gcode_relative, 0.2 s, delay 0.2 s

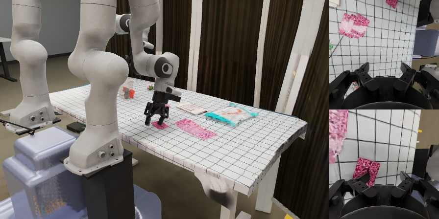R 280 -248 18, -41 0 -91, -91 0 41, 85. L 430 32 176, -31 0 -95, -95 0 31, 85. Camera -533 -980 524, 72 59 -37, 63 -77 0

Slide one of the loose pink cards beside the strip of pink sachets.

T1 G91 G1 X-16.2 Y-21.8 Z0.6
T2 G91 G1 X9.7 Y-23.8 Z-15.3 A0.0 B2.2 C0.0 S85.0
